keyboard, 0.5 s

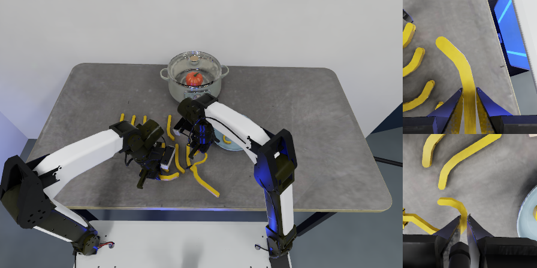R 19 742 444, 2 100 -1, 51 0 86, 6. L -131 749 348, 25 96 -9, -28 -2 -96, 12. Camera 852, 1 82 57, 100 -2 0

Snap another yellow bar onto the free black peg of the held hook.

R> x6 L> d5 w3 x12
